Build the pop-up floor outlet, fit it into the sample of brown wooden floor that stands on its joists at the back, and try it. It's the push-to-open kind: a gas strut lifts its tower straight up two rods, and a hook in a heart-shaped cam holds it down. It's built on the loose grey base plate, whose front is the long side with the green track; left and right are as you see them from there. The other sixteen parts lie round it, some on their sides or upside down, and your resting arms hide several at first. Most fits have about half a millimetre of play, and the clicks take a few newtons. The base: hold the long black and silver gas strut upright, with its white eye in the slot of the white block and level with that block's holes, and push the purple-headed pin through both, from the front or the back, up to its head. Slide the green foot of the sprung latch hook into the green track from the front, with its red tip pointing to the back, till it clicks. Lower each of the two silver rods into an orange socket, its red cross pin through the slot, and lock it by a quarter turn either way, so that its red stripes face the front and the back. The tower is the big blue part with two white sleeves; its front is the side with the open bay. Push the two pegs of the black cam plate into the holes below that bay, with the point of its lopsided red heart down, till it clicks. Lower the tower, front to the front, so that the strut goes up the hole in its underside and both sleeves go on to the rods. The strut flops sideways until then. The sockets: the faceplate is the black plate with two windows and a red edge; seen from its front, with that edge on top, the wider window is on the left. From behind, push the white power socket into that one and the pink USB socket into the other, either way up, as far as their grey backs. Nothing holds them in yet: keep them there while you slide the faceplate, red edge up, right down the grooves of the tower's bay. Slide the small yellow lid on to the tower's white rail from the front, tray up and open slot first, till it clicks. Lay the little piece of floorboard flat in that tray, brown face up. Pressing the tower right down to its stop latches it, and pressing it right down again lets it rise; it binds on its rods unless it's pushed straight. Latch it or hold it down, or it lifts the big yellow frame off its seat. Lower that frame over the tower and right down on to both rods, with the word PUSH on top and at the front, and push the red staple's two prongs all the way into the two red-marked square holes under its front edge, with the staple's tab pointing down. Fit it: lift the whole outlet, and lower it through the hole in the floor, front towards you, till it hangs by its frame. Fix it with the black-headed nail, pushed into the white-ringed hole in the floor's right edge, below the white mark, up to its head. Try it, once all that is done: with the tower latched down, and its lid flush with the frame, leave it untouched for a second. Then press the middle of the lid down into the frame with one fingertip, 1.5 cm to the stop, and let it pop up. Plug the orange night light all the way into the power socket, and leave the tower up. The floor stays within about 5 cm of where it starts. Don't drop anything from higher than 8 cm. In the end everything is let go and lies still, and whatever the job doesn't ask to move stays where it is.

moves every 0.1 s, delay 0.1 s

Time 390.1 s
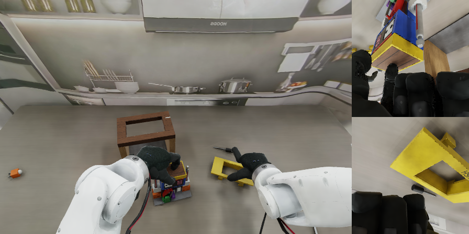C544 R558663349469594515469505405088e597560276 L496637328562578488502514599029e446623224

L497511498
L497508498
L498508498
L498508498
L499506497
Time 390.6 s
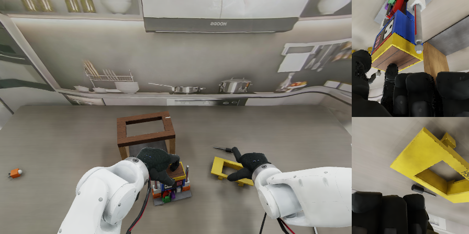C544 R558663349469594515469505405088e597560276 L496638328561578488501514599029e445623223

L499506497
L499506497
L499506497
L499506497
L499506497
L499506497
L499506497
L499506497
L499506497
L499502497
L499498497
L500494498
L501491499
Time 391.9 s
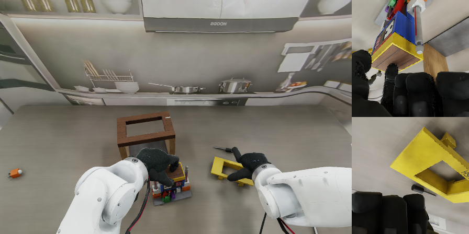C544 R558663349469594515469505405088e597560276 L495637327560579487501516599029e446623224

L502483500
L502477500
L503472502
L503472502
L503471502
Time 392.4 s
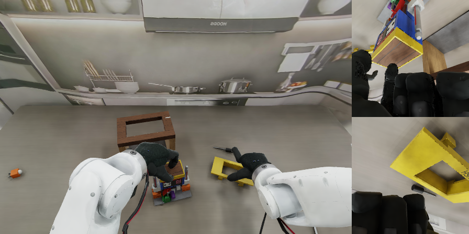C544 R558663349469594515469505405088e597560276 L495629327560579486501517598029e448623227

L503472502
L503471502
L503471502
L502480502
L502490502e497500505
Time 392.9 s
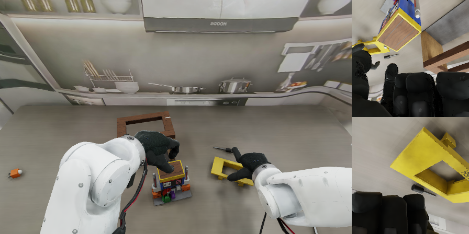C544 R558663349469594515469505405088e597560276 L495618327560579486501517599029e450623233

L502496500e496500502
L501498500
L501497500
L501497501
L501498501
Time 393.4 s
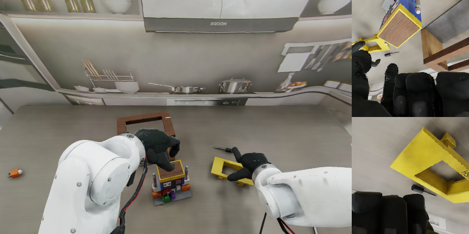C544 R558663349469594515469505405088e597560276 L495617327561578486501516599029e449623234

hold
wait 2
R501506501
R501510501
R500509500499500500500
R500507500
